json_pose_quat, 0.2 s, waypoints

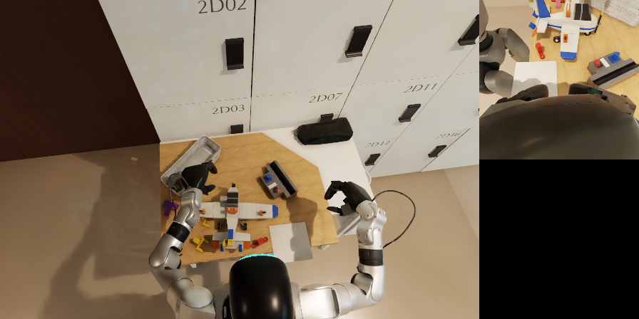R 285 -255 196, -1 77 -64, 100 1 -1, 23, tips -29 68 130, -28 98 125, -56 43 54. L 417 102 137, 24 -48 -85, 94 -12 33, 36, tips 8 62 131, 5 104 133, 43 42 58. Camera -32 39 1115, 47 -3 -88, -7 -100 0
{"right": {"position": [0.285, -0.255, 0.196], "rotation": [0.302, -0.639, -0.642, -0.297], "gripper": 0.023, "thumb": [-0.029, 0.068, 0.130], "index": [-0.028, 0.098, 0.125], "middle": [-0.056, 0.043, 0.054]}, "left": {"position": [0.417, 0.102, 0.137], "rotation": [0.271, 0.745, 0.607, -0.061], "gripper": 0.036, "thumb": [0.008, 0.062, 0.131], "index": [0.005, 0.104, 0.133], "middle": [0.043, 0.042, 0.058]}}

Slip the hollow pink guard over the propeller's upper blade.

{"right": {"gripper": 0.029}, "left": {"position": [0.403, 0.113, 0.136], "rotation": [0.249, 0.806, 0.536, -0.030], "gripper": 0.033}}
